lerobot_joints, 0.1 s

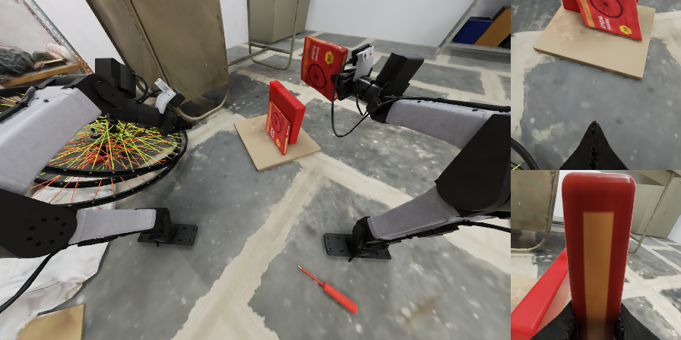R joints 0 89 68 19 -28 -15, 488 -252 356, 89 46 -2, 45 -86 25, 21. L joints 5 68 71 -57 37 40, 294 257 271, 52 -55 -65, -73 -68 0, 0. Camera -105 -5 569, 60 5 -80, 6 -100 -2
{"right_j1.pos": 0.0, "right_j2.pos": 88.7, "right_j3.pos": 68.3, "right_j4.pos": 19.0, "right_j5.pos": -28.1, "right_j6.pos": -15.0, "right_grip.pos": 23, "left_j1.pos": 5.2, "left_j2.pos": 68.3, "left_j3.pos": 70.8, "left_j4.pos": -56.6, "left_j5.pos": 36.6, "left_j6.pos": 39.6, "left_grip.pos": 0}

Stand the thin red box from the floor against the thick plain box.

{"right_j1.pos": -0.4, "right_j2.pos": 96.8, "right_j3.pos": 60.2, "right_j4.pos": 44.8, "right_j5.pos": -25.4, "right_j6.pos": -14.3, "right_grip.pos": 0, "left_j1.pos": 5.2, "left_j2.pos": 69.5, "left_j3.pos": 72.5, "left_j4.pos": -56.6, "left_j5.pos": 39.2, "left_j6.pos": 39.7, "left_grip.pos": 0}
